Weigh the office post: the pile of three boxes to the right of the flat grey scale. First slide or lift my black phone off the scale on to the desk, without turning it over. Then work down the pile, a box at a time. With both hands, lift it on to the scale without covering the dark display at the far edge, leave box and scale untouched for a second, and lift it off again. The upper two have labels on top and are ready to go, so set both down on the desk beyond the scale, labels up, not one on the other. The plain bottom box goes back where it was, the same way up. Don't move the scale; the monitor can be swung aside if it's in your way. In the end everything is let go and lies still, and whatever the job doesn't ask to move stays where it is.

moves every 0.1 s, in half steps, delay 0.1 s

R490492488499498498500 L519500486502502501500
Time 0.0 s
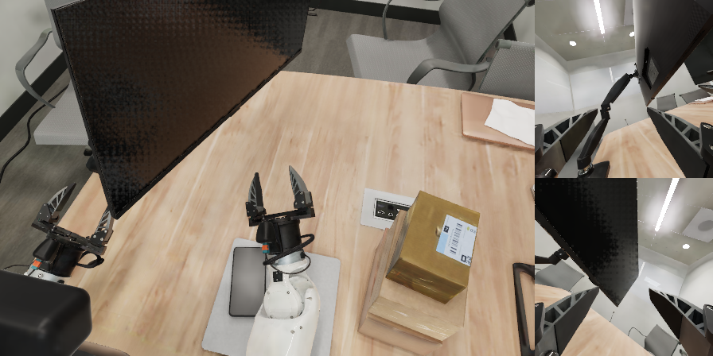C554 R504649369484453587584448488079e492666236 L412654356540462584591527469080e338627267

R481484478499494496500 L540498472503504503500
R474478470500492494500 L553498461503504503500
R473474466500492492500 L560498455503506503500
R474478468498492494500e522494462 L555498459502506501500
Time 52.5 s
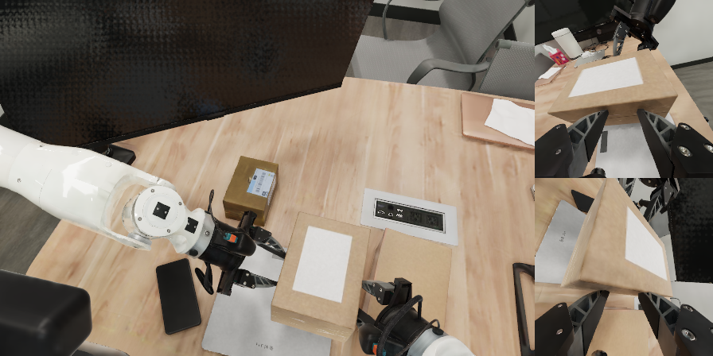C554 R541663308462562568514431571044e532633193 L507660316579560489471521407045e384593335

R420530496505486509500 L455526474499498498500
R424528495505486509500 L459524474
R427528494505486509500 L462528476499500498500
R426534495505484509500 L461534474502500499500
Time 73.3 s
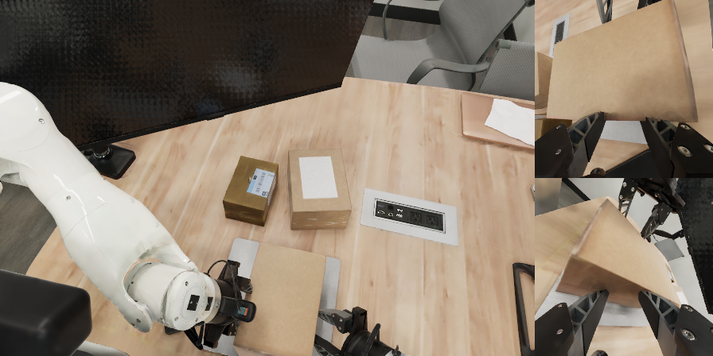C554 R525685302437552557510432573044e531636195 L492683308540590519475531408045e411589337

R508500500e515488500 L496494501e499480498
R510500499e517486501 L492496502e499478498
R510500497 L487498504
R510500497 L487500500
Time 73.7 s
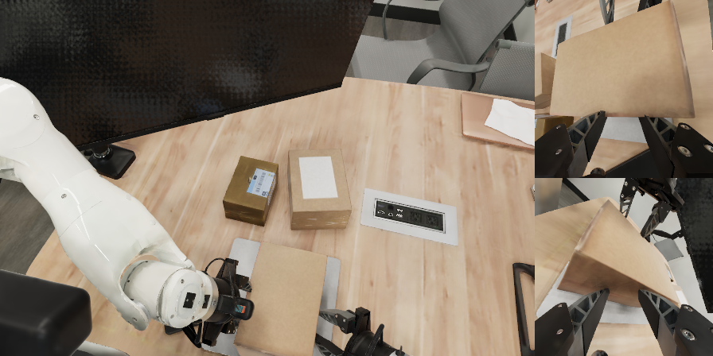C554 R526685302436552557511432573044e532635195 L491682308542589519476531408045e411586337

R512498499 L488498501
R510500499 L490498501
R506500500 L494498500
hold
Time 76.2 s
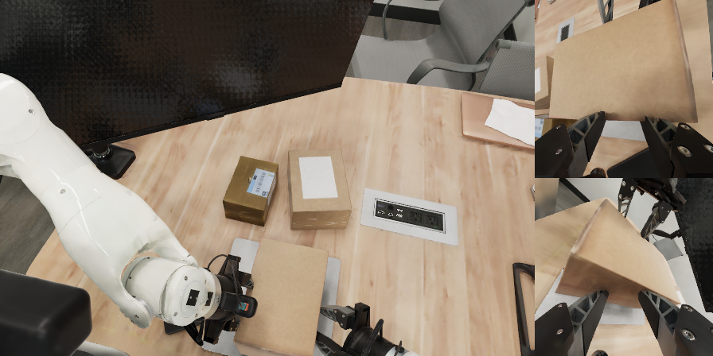C554 R525680302437553558511433573044e533633194 L492678308541589520475532408045e412584336

R485486500503496503500e508488498 L515482495e503484497
R484494501503496503500e508492500 L515490494e505488496
R483494499 L515492494
R483496499 L513492494
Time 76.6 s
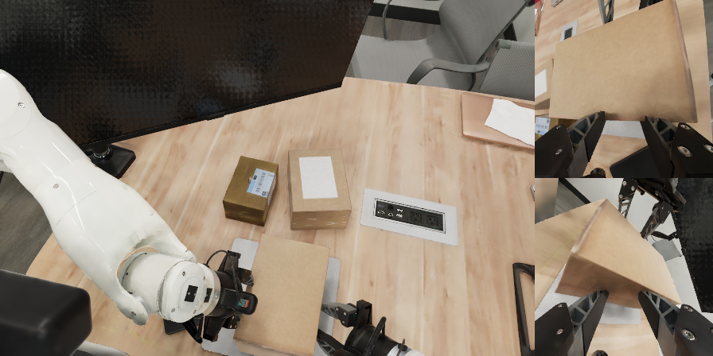C554 R525678303437552558511433573044e534631193 L493675309541589520475532408045e411581336

R484494501 L513492494
R484494501 L513492494
R484494501 L515492494
R501494504502498499500 L529492500498502492500
R517494509501500498500 L545492505497504490500
R541492513501506496500 L570490511498506486500
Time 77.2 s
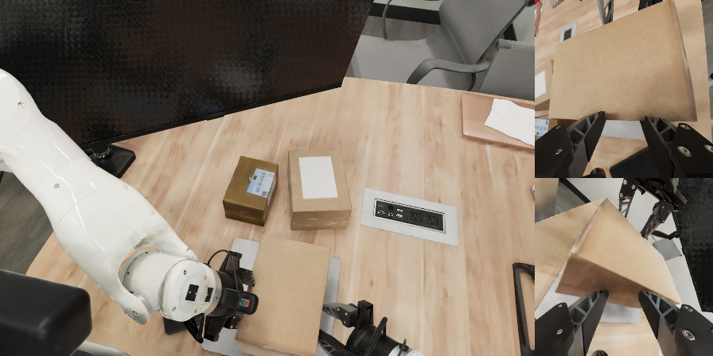C554 R527678303438553558511433573044e535630193 L494675309542589519475531408045e411581336

R554492513500508494500 L584488511495508483500
R538494510501506496500 L568488505496506487500
R538496510501506496500 L568488505498506486500
R551496510498508494500 L580490504495510485500
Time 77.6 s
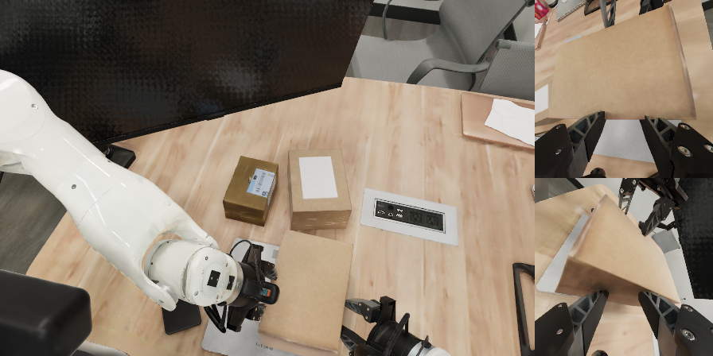C554 R538677305444556562512432573044e538630195 L505675312548586515473531409045e415583336

R545496510500506494500 L574488503495508485500
R545496512501506496500 L574488503495506485500
R553498511500508494500 L582490503495510485500
R545496512500508494500 L574490503496508487500
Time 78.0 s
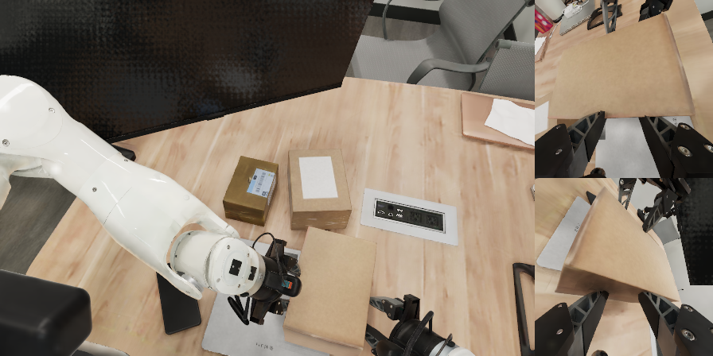C554 R550677306452559564514433573044e540630197 L518675314555583511471531410045e419585335

R545496510501508496500 L571490502495508485500
R553498511500508494500 L580492502495510483500e527530494
R543498512501506496500 L571492500496508487500e526528495
R545500512501506496500 L572492498494508487500
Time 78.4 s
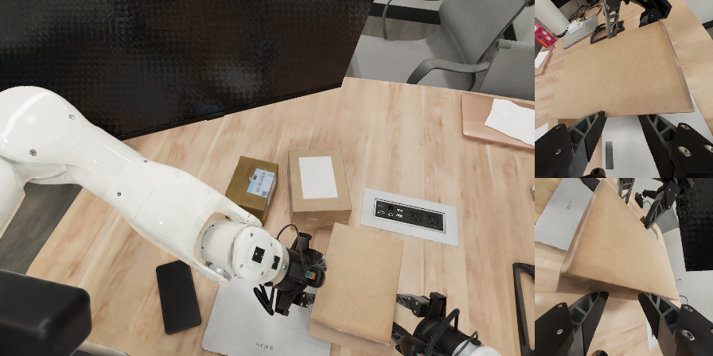C554 R562677308460562567516433572044e543630199 L530675317561579506469532411045e424588334

R555500511500508494500 L580492497493510483500
R543498510500506494500 L570494498494508485500
R543500510499506496500 L568496497494510487500
R553504511499508496500 L578498496494512485500
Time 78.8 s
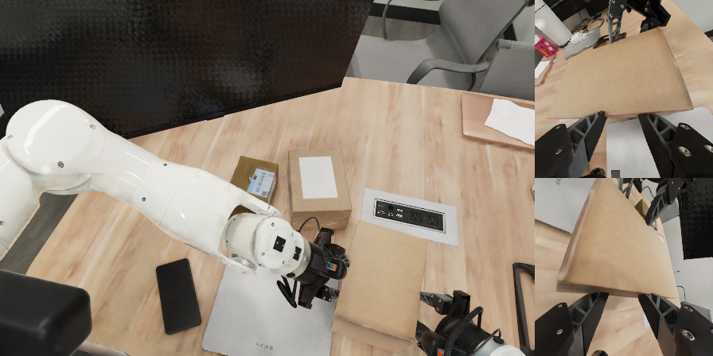C554 R574678309467565569517433572044e546630202 L542676319567574501467531411045e430593332

R541504511501506496500 L565496495494508487500e529536485
R532506509501504496500 L557500494495508489500e525540486
R534508511501504496500 L560502491494508487500
R526524509499504498500 L551518489495506489500
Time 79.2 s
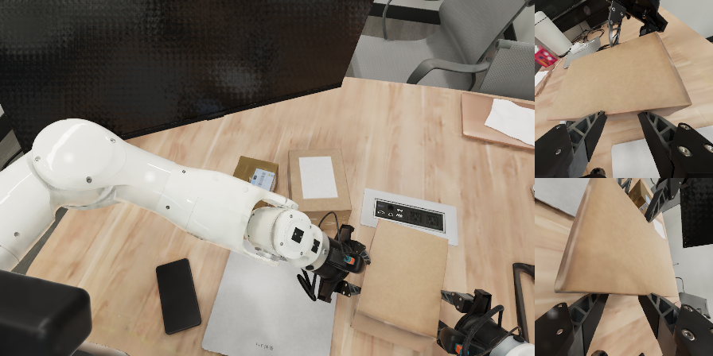C554 R585679310474567570519432571044e548630205 L553677321572569495464531412045e435599330

R510542505 L535534485496506493500
R497530503 L520522484496504495500
R491526505 L513518486e504532493
R491528505 L511522486e502536491
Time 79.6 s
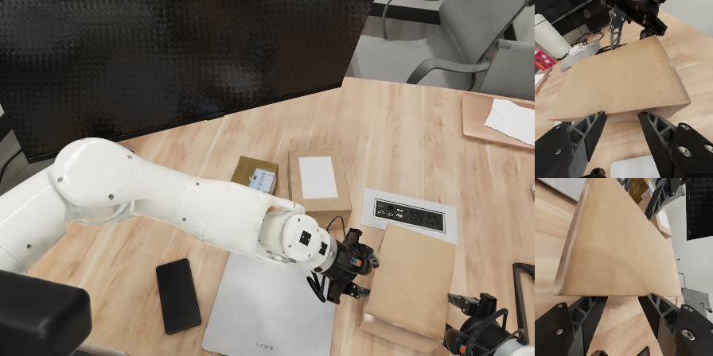C554 R589685311477567570521433571044e550631208 L558683321574567493463532412045e439605327

R488526503 L508520485
R492512502502500499500 L507506490498502499500
R496504501 L504500493
R500502500e506488498 L499500496500500500500
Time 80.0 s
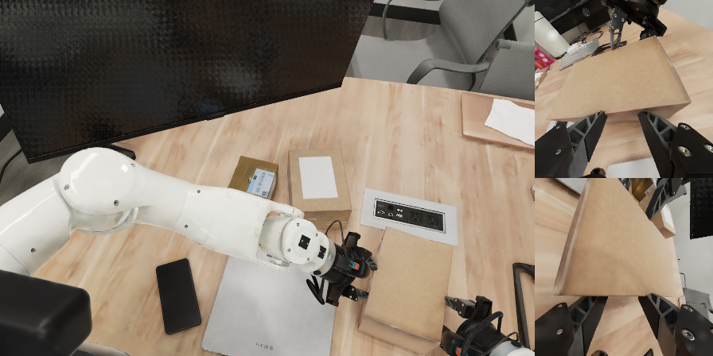C554 R589689311477567570520433571044e549632209 L558687321574567493463531412045e439609326

R506500498500500500500e510484499 L494500500
R507502494 L491500498e485514506
R509502495 L490498503e483514507
R511500495 L490500501
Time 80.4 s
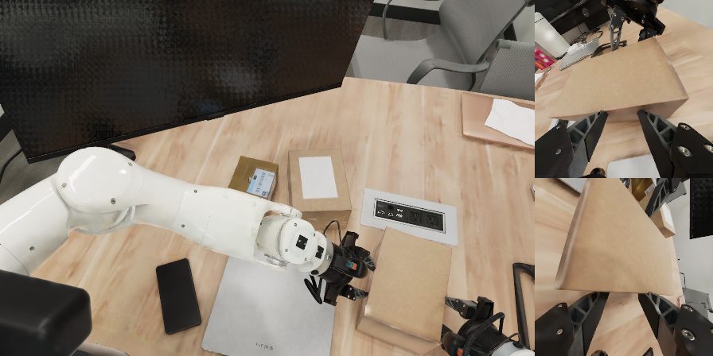C554 R590689310477567570520432571044e550630209 L557687322574567493463532412045e438610327

R512500497 L489500499
R512500497 L490500501
R508500498 L492500500
hold
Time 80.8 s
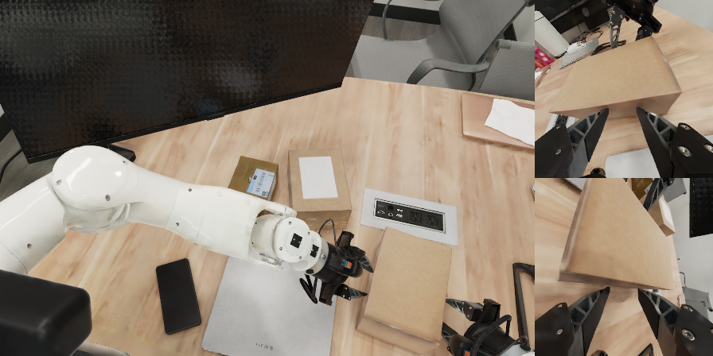C554 R593689309477567570520433571044e551630209 L554687322574567492463531412045e435611328

hold
hold
hold
R509480495501504504509 L490478503500494500507
R520458490502508508509 L479456506499490498507
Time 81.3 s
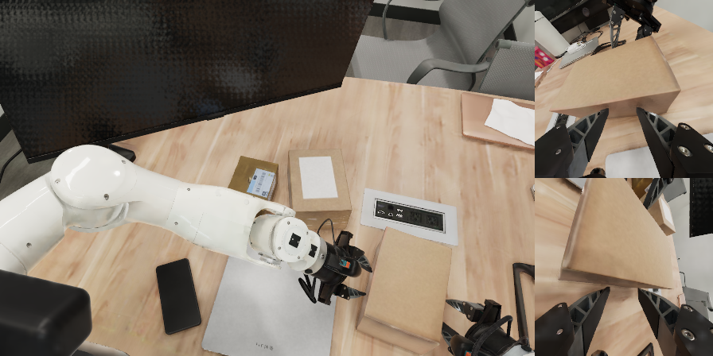C554 R593688309477567571521432571046e551629209 L554686322574567493464531412046e434610329

R522440481501506504516 L477436494499494496515
R513434473500502500512 L477428484499498498512
R502430466500500500516 L479426471499500498516
R499432461500500500510 L479428464499502498510
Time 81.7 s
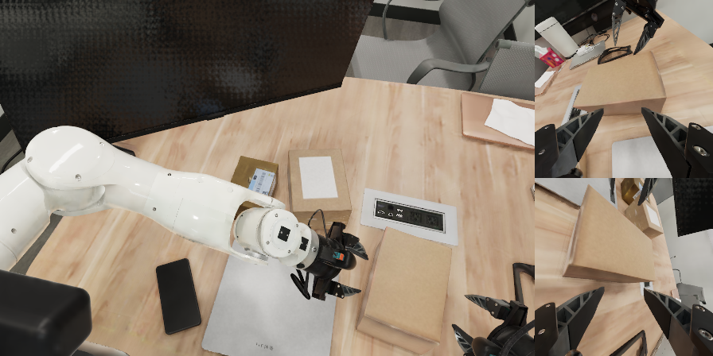C554 R596676305477565572525432569064e551625206 L549674322575566497469532410064e428604333

R497440461498500499513 L480438462498502501512
R498446465499500498508 L482442468498500501508e478492509
R498470480500500500505 L490466480500500500505e485504505
R500494492 L499488490
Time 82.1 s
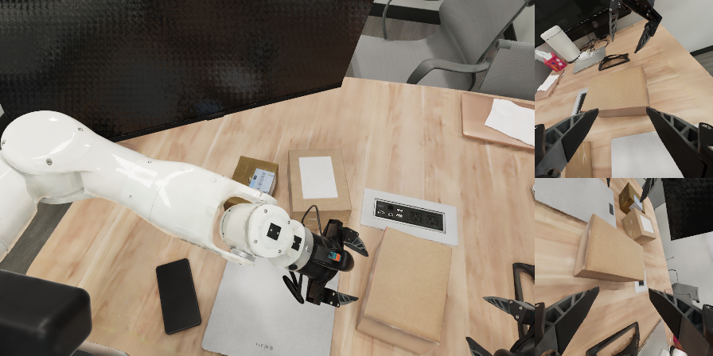C554 R596664298477565572525432569078e549622201 L545662316575566496468531411078e423600335

hold
hold
hold
hold
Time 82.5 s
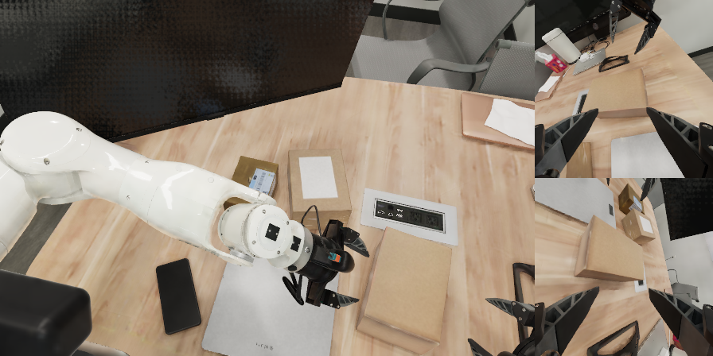C554 R596664298477565572525432569078e549622200 L545662315575566496468531411078e422601335

hold
hold
hold
hold
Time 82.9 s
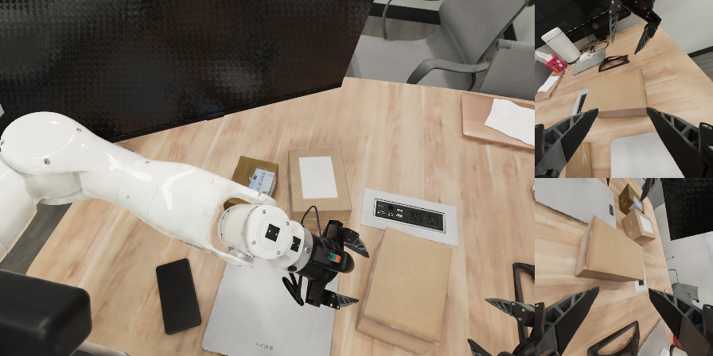C554 R596664298477565572525432569078e549622200 L545662315575566496468531411078e422601335

hold
hold
hold
hold
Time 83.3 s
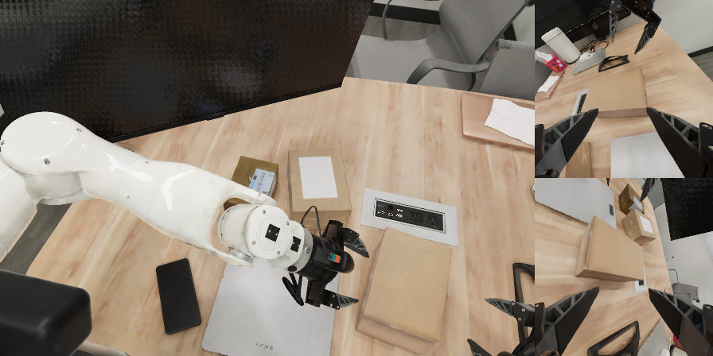C554 R595664298477565572525432569078e549622200 L545662315575566496468531411078e422601335

done
